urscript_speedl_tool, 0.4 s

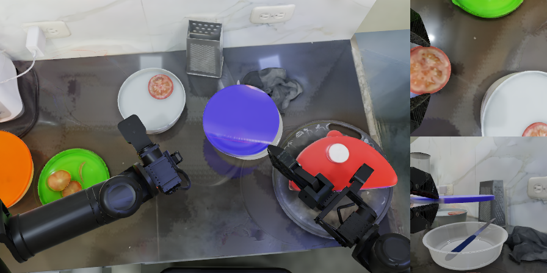R 156 889 247, -68 11 72, 7 99 -8, 9. L -123 967 217, -15 96 22, 82 0 57, 70. Camera 1022, 0 95 30, 100 0 0

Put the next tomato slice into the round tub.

speedl(in_tool([0.000, 0.000, 0.000, 0.00, 0.00, 0.00]), a=5) # right
rq_move(255) # right
speedl(in_tool([0.112, 0.027, -0.029, 0.03, 0.00, -0.11]), a=5) # left
rq_move(72) # left
